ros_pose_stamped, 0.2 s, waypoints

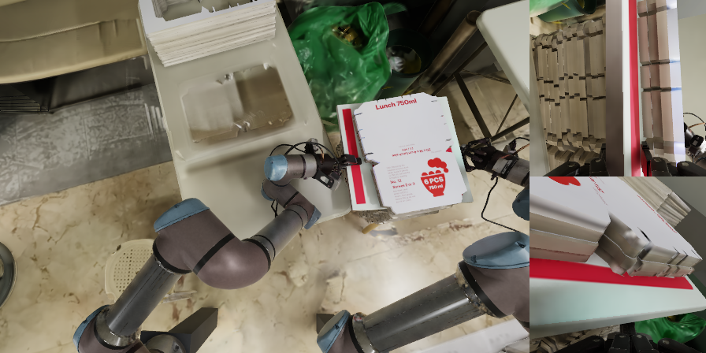R 722 -649 43, 59 64 -48, 78 -31 55, 0. L 643 -292 61, 19 -91 -38, 4 -38 93, 33. Camera 325 -28 1036, 26 4 -96, 4 -100 -3
right_pose: {position: {x: 0.7224, y: -0.6486, z: 0.0429}, orientation: {x: -0.630, y: -0.587, z: -0.507, w: 0.038}}
right_gripper: {position: 0.0000}
left_pose: {position: {x: 0.6433, y: -0.2924, z: 0.0607}, orientation: {x: 0.826, y: 0.071, z: 0.069, w: 0.554}}
left_gripper: {position: 0.0331}

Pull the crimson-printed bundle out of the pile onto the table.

right_pose: {position: {x: 0.7224, y: -0.6496, z: 0.0526}, orientation: {x: -0.631, y: -0.582, z: -0.511, w: 0.042}}
left_pose: {position: {x: 0.6434, y: -0.2924, z: 0.0655}, orientation: {x: 0.829, y: 0.070, z: 0.067, w: 0.550}}
left_gripper: {position: 0.0000}
